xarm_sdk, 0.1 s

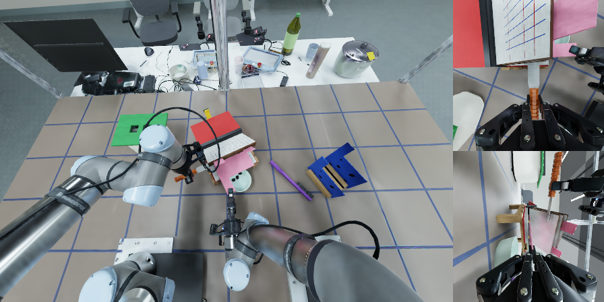R 309 -22 100, 100 3 -1, 1 1 100, 3. L 376 148 173, 1 -2 -100, -91 -41 0, 21. Camera 181 -34 810, 42 3 -91, -2 -100 -5
right.set_servo_cartesian([308.7, -21.9, 100.2, 90.7, 0.3, 91.9])
right.set_gripper_position(32)
left.set_servo_cartesian([376.1, 148.1, 173.0, -179.9, -1.0, -65.5])
left.set_gripper_position(199)

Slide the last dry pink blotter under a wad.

right.set_servo_cartesian([311.6, -21.4, 96.2, 89.9, 0.4, 91.9])
right.set_gripper_position(3)
left.set_servo_cartesian([376.0, 148.2, 173.2, -179.9, -1.0, -65.5])
left.set_gripper_position(0)
